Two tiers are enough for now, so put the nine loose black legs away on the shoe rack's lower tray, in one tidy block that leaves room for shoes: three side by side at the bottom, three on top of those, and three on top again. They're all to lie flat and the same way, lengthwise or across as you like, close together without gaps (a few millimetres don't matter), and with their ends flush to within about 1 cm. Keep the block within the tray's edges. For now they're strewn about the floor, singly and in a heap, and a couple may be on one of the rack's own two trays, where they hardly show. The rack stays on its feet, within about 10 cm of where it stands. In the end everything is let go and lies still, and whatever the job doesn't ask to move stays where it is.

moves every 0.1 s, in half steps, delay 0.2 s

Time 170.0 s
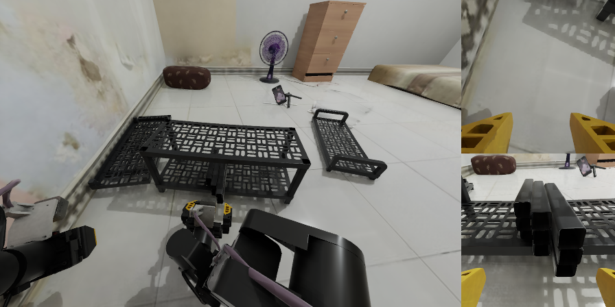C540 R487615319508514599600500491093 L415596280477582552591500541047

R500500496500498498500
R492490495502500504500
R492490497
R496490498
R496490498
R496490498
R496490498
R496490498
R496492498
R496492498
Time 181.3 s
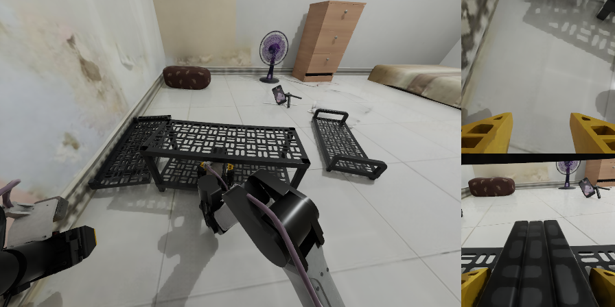C540 R491608360510500600599502490079 L415596280477582552591500541047

R500540494492496497492
R500540494492496497492
R500540494492496497492
R498540494492496497492
R498540494492496497495
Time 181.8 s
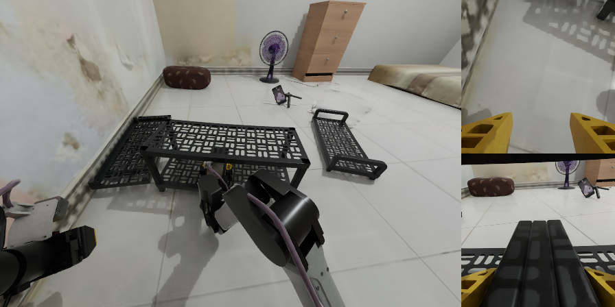C540 R491608361510500599599502490068 L415596280477582552591500541047

R498538494492496497495
R500538494492498497506
R500538494492498497500
R500538494492498497500
R500538494492498497500
R500538494492498497500
R500538494492498497500
R501538494492498497500
R502538496492498497500
R501538494492498497527
R500538494492498497527
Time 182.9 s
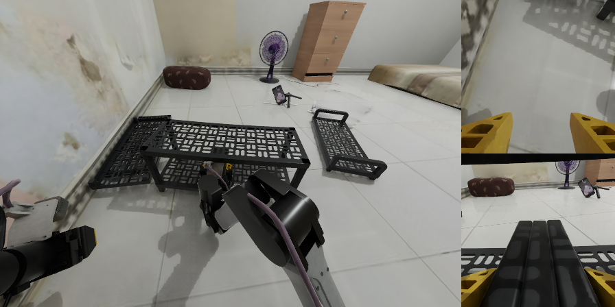C540 R491608361510500600599502490067 L415596280477582552591500541047

R501538494492498497516
R505540494492500497500
R505540494492500495500
R505540494492500495500
R505542492492500495500
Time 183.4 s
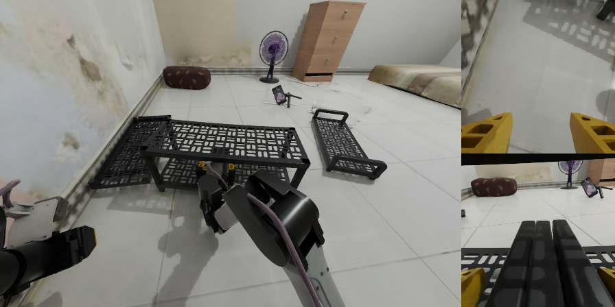C540 R490608361508500600600503492093 L415596280477582552591500541047

R505542490492502497500
R504542478492502497500
R505542467492502495500
R506540451490502495500
R503540436490502495500
R501540416490502495500
R498536406490502495500
R498532404490504495500
R501508414494504499500
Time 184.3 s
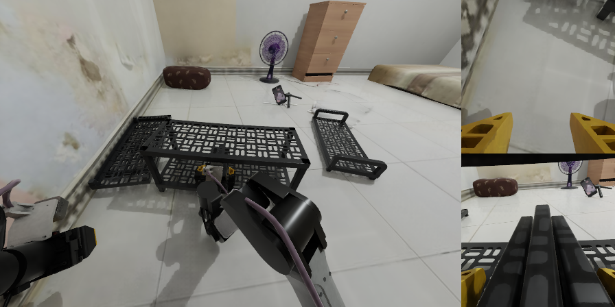C540 R489612351507502600600502493093 L415596280477582552591500541047

R507480443500506504500
R510464453503508508500
R509454459503508510500
R505456457503506510500
R505460463503506510500
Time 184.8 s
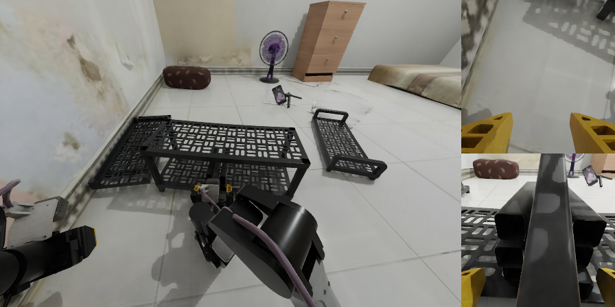C540 R488618339507508599600496493093 L415596280477582552591500541047

R507464467503506510500
R508464471503504510500
R506462471505504510500
R504462472505504510500
R504464478505504508500
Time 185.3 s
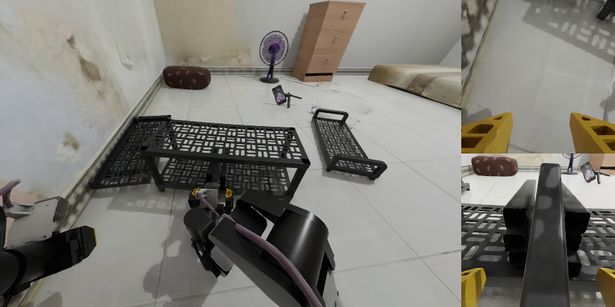C540 R488617334508510599600497493093 L415596280477582552591500541047

R506466477505504508500
R506466477503504508500
R506466479503504508500
R505462486505504510500
R507462489507504509500
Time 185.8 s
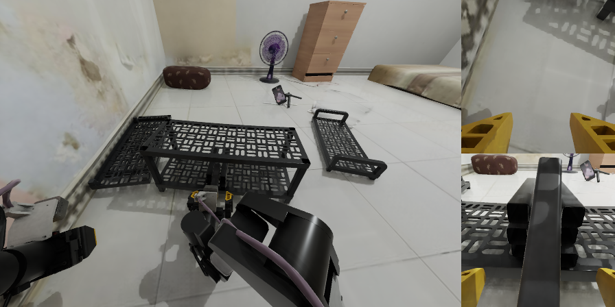C540 R488617331508512599600496493093 L415596280477582552591500541047

R507466489507504507500
R507466489506504505500
R507466489506502505500
R505468490504502506500
R505468490504502506500
R505466490504502506500
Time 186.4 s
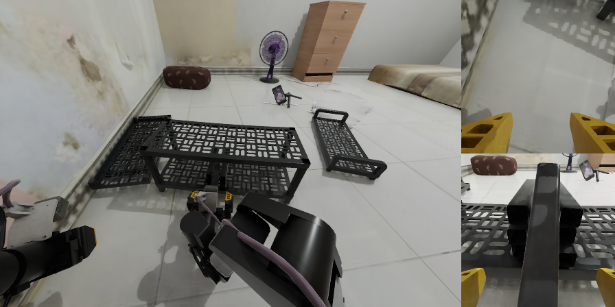C540 R488617331508511599600498492093 L415596280477582552591500541047

R505466490507502507500
R505466490507502507500
R505466490506502505500
R505468490504502506500
R505468490504502506500
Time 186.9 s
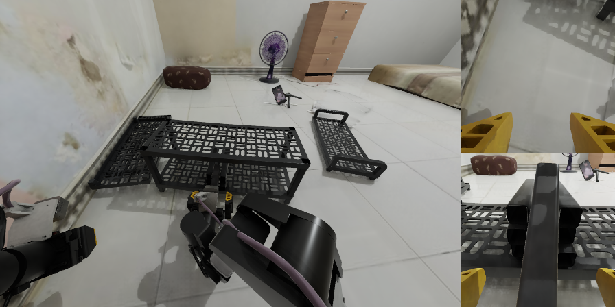C540 R488617331508511599600497492093 L415596280477582552591500541047

R503466492504502506500
R505466492504502506500
R503466492507502507500
R503464492507502507500
R503466492507502507500
R503466492507502507500
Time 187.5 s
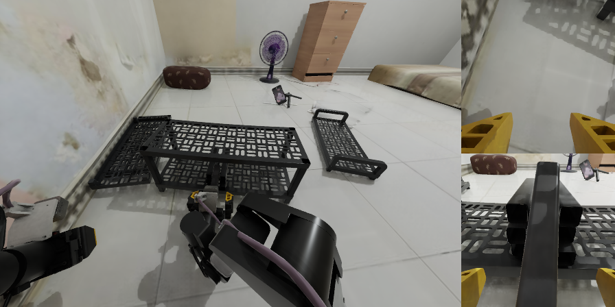C540 R488617331508511599600497492093 L415596280477582552591500541047

R505466492507502507500
R503466492506502505500
R505468492504502506500
R505468492504502506500
R503468490504502506500
R501482486502502506462
R497496482499502508462
R498506480495502508481
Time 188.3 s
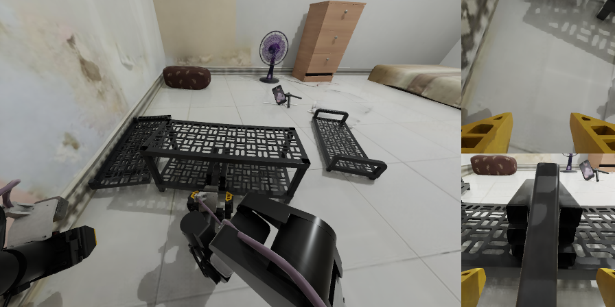C540 R488617331508511599600497492075 L415596280477582552591500541047

R498512480495504508500
R501512482495504510500
R500516480495504510500
R501518482495504510500
R501518484497504510500
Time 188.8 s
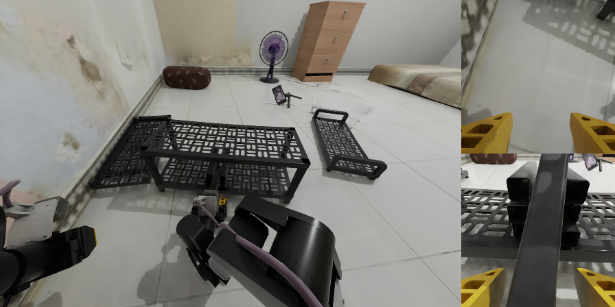C540 R487623328508519598600497492056 L415596280477582552591500541047

R501514488499504508500
R501516488
R501514488498502502500
R499512488
R499510490
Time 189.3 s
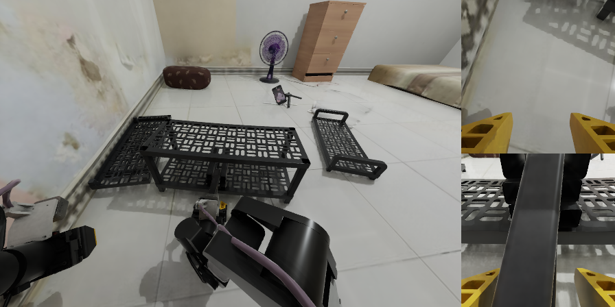C540 R487627327508522597600500492056 L415596280477582552591500541047

R499512492
R499508492
R498502494
R498494494
R498492494
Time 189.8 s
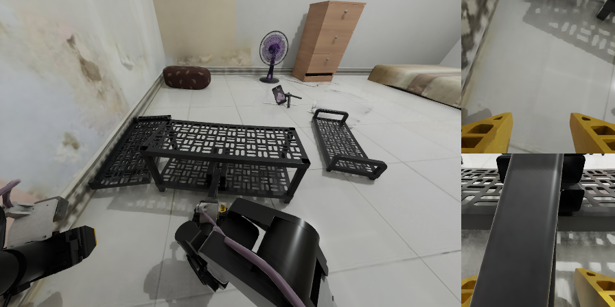C540 R488631326508524597600498492056 L415596280477582552591500541047

R498490494
R498490494
R498490494
R500492496
R502494498
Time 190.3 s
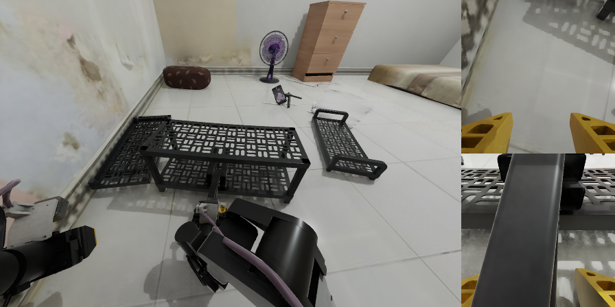C540 R487630326508523597600500492056 L415596280477582552591500541047

R502496500
R502496500
R502496500
hold
R502496500
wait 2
R500498500500502502460
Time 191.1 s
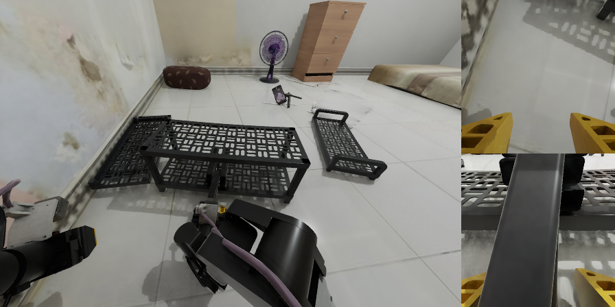C540 R487630325508522597600500491056 L415596280477582552591500541047

R500498498500500502460
R500498500500500502464
R500498500500500500478
R500498500500500500479
R500498500500500500479
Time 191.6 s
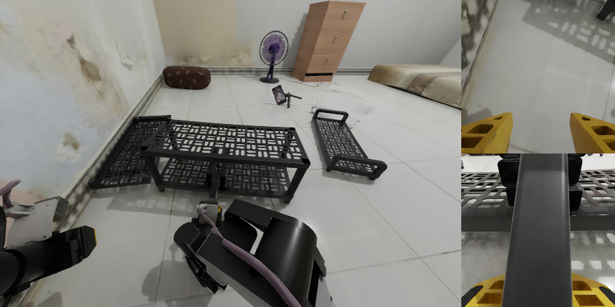C540 R487630325509522597600501491022 L415596280477582552591500541047

R500492496498500498490
R499486492
R499476488492500501490
R499468488488498503490
R495460490485498507490
R492452497481498516490
R486446505478498520490
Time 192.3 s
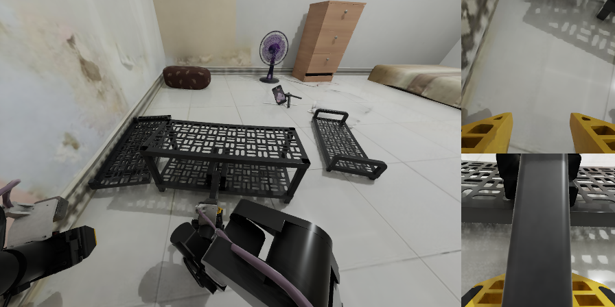C540 R489630323512530595599492490022 L415596280477582552591500541047

R481442514474500526490
R480440522472500530490
R482440530473502532490
R485446535474504530490
R485450535474502526490
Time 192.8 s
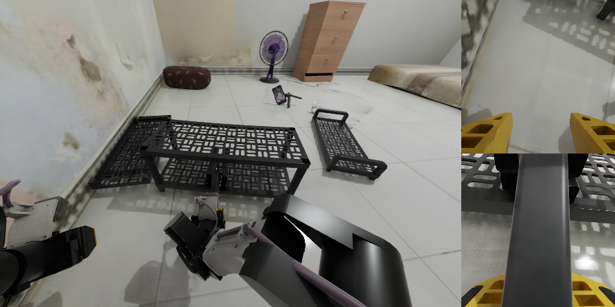C540 R490626321512551585599489492022 L415596280477582552591500541047

R485456537476502524490
R487462537478500522490
R489468535482500520490
R491476533485500517490
R492478525491500513490
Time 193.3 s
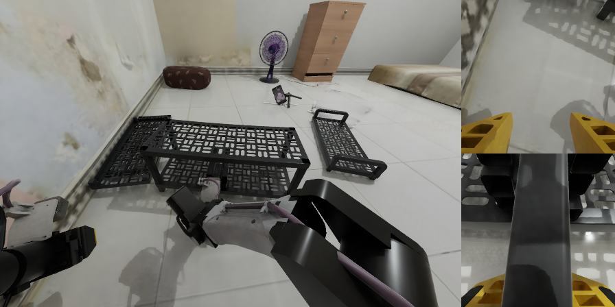C540 R489622327510566574599495491022 L415596280477582552591500541047

R494484525495500510490
R496490524497500506490
R500494524497500506490
R502498526
R502500524
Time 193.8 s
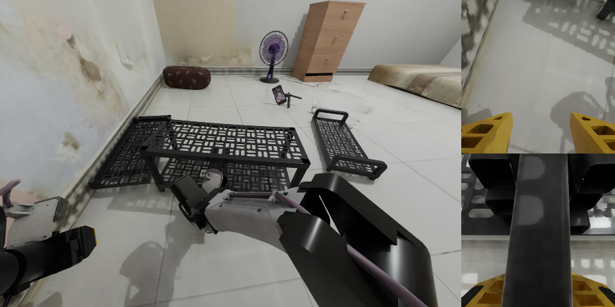C540 R488621329507570571600500491022 L415596280477582552591500541047

R500498524
R498496522
R500498520
R499498518
R499498516
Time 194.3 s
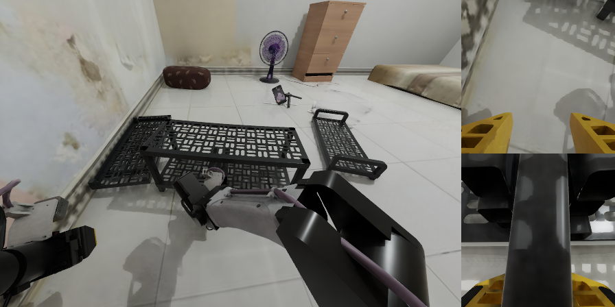C540 R489622331507570571600501490022 L415596280477582552591500541047

R499498516
R499498514
R501498514
R501498514
R501498514
R501498514
R501498514
R499498512
R499498508
R498498504
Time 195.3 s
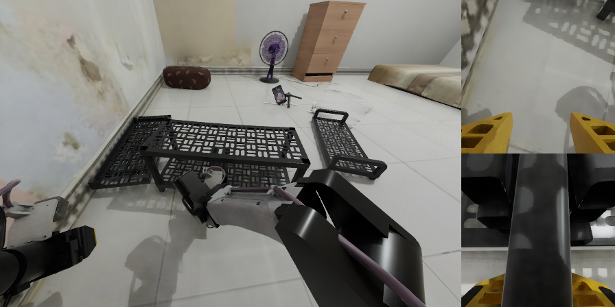C540 R489622332506570571600501490022 L415596280477582552591500541047

hold
hold
R498498502500500500540
R498498500500500500540
R500498500500500500540
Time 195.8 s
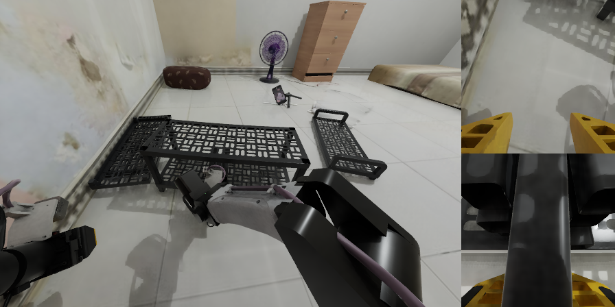C540 R489622333506570571600501491031 L415596280477582552591500541047

R500500498500500500535
R500500498500500500528
R500500500500500500512
hold
hold
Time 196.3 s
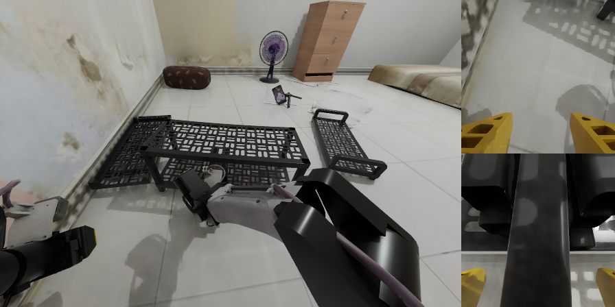C540 R489622333506570571600501491093 L415596280477582552591500541047

hold
R502496500508500497500
R502492502516502497500
R506494498526502494500
R517500491531504487500
R523506482535504483500
R520504480539502481500
